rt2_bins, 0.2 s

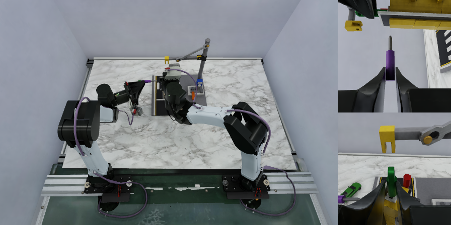R 447 37 218, 100 7 4, 7 -100 -2, 14. L 428 158 176, 39 -92 1, -2 -2 -100, 13. Camera -108 40 840, 49 -1 -87, -1 -100 0

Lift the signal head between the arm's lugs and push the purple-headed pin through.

0 133 129 126 127 127 128 255 128 128 128 128 128 128 255
